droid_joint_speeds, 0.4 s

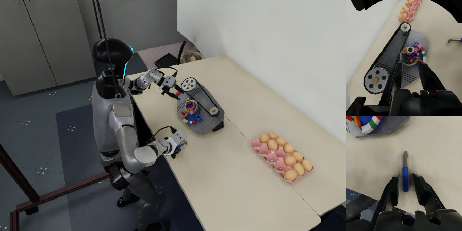R joints 4 -83 26 -38 86 7 -19, 217 -156 17, 63 36 -69, 28 -93 -24, 26. L joints -55 27 -32 -42 41 88 -68, 310 35 157, 65 -50 -57, -76 -47 -45, 31. Camera -68 -805 863, 28 68 -67, 93 -38 0

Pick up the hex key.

[0.01, 0.00, 0.00, 0.00, 0.01, -0.01, -0.01, 1.00, 0.00, 0.00, 0.00, 0.00, 0.00, 0.00, 0.00, 0.61]
